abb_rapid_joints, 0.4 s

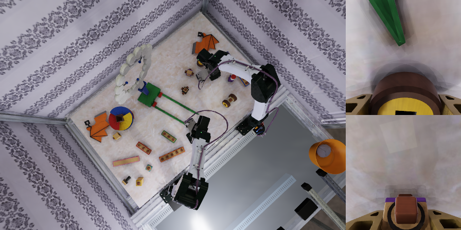R joints 3 119 86 -59 13 -69, 379 -318 27, -3 -24 -97, 96 -27 4, 31. L joints -58 108 68 -48 2 -49, 159 12 13, -3 -4 -100, -19 -98 4, 51. Camera 259 98 950, 9 -6 -99, -65 -76 -1
T_ROB_R: MoveAbsJ [3.4,118.9,86.3,-59.3,13.4,-69.5], vmax, fine, tool0;
T_ROB_R: g_MoveTo 31.1;
T_ROB_L: MoveAbsJ [-58.3,107.7,67.6,-47.9,2.5,-49.3], vmax, fine, tool0;
T_ROB_L: g_MoveTo 51.2;

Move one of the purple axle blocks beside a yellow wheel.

T_ROB_R: MoveAbsJ [3.4,119.3,86.9,-59.9,13.4,-69.6], vmax, fine, tool0;
T_ROB_R: g_MoveTo 0.0;
T_ROB_L: MoveAbsJ [-58.2,108.2,69.0,-49.9,2.3,-33.5], vmax, fine, tool0;
T_ROB_L: g_MoveTo 10.9;
